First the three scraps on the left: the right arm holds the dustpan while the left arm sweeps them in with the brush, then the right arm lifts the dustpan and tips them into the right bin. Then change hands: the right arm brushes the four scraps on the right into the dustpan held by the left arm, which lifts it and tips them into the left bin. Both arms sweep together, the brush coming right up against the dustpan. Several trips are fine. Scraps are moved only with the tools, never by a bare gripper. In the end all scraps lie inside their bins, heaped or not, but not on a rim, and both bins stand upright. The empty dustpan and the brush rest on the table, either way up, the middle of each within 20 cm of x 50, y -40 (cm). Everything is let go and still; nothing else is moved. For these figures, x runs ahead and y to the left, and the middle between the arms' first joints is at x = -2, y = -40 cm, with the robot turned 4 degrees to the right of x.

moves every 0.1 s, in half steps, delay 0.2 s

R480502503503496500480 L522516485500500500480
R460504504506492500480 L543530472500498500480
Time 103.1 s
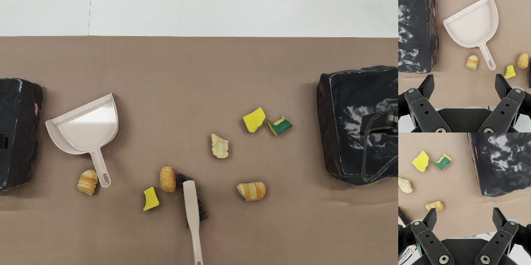C583 R593624262503600497598496481087e604578149 L405621259501600502600499499087e405578141

R444506507508488500481 L563544458500496500481
R451508505507490498500 L554536458
R449510504507490498500 L557536449
R449510504507490498500 L558534442504494498500
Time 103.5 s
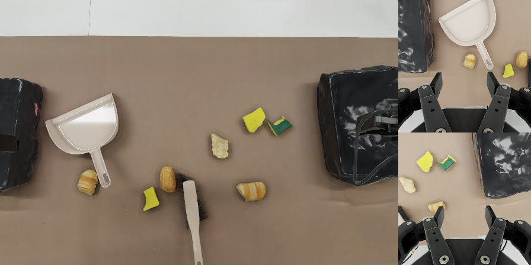C583 R589625263503600499599497484067e604578149 L409624259501600500600499498067e405578141

R444510504510490498500 L567540436504494498500
R458508501508492497500 L553532445504494498500
R455508501508492497500 L555536442504494498500
R453506500510492498500 L558538442504494498500
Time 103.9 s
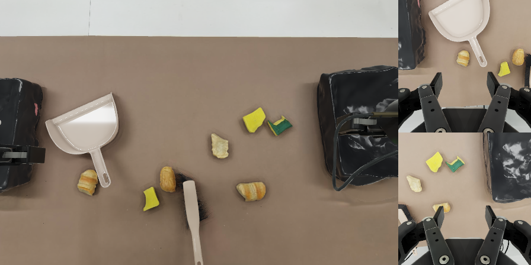C583 R580626265503600502600498490067e602578149 L419631253500600499600500499067e407577135

R446506501511490497500 L567544439506494497500
R459506499510492496500 L553534448506494497500
R458506498510492496500 L554536446506494497500
R456506500510492496500 L557536444504494498500
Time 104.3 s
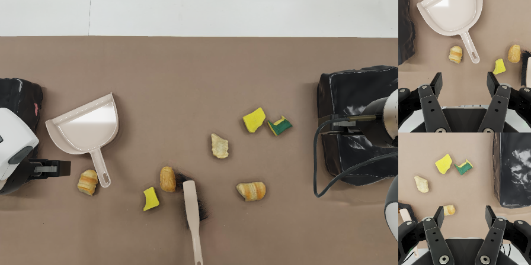C583 R573627266502600505600499495067e601578149 L426636248500600499600500500067e408576130

R452506501513490495500 L565542441504494498500
R465504499510492496500 L551532449504494498500
R462504499510492496500 L553534448506494497500
R459504502511492494500 L555536445506494497500
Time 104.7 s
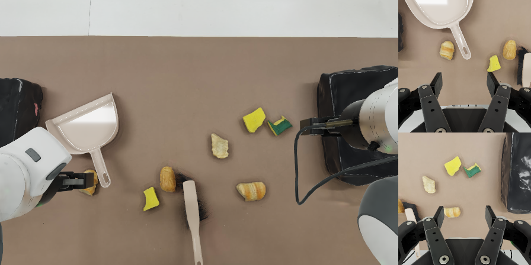C583 R564628266500600509600500501067e600578148 L436643241499600499600501501067e410576125

R451506502513490495500 L562542441506494497500
R462506502510492496500 L550532448506494497500
R460508504510492496500 L550532448506494497500
R458508507511492497500 L553534445506492497500
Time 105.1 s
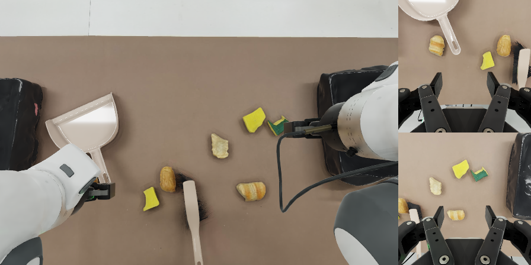C583 R556628267499599512600500506067e599578148 L445649236499600499600501502067e411576122

R449508510513490495500 L561540442506492497500
R461508507510492496500 L547530451504494498500
R458508507510492496500 L548532449504494498500
R455508509511492497500 L553532448504494496500
